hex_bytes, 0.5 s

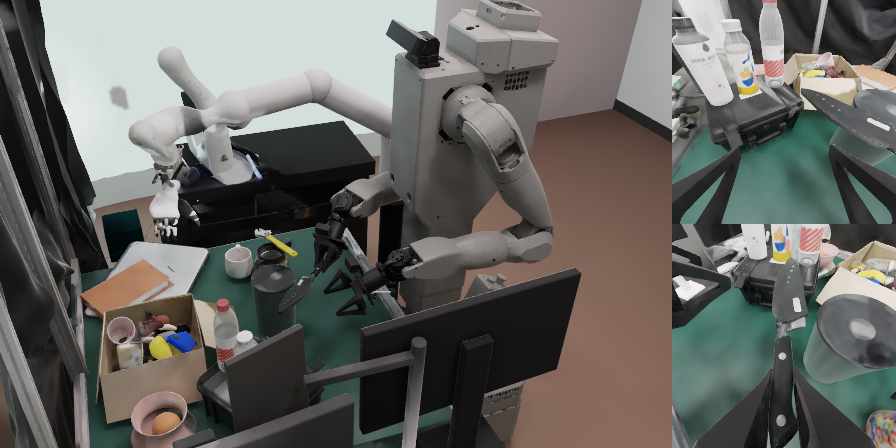R -46 1185 1504, -34 55 -76, -91 1 41, 22. L -6 1161 1324, -88 35 -33, -35 -1 94, 89. Camera 1388, 0 56 83, 100 0 0

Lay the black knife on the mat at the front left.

57A6AEA218AE7E1790FFF800800800800800800023
